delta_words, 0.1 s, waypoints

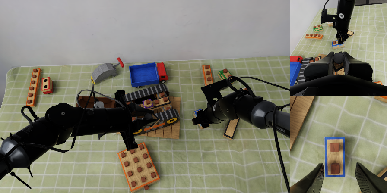R 178 657 328, -8 95 30, 94 -3 34, 45. L -15 487 247, 78 53 32, 24 21 -95, 16. Camera 711, -4 84 54, 100 5 0

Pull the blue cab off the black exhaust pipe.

R right 11 up 27 away 12 tipaway 10 ccw 5 tipright 2 open 1 L right 8 down 58 near 45 tipnear 4 cw 6 tipleft 5 close 16
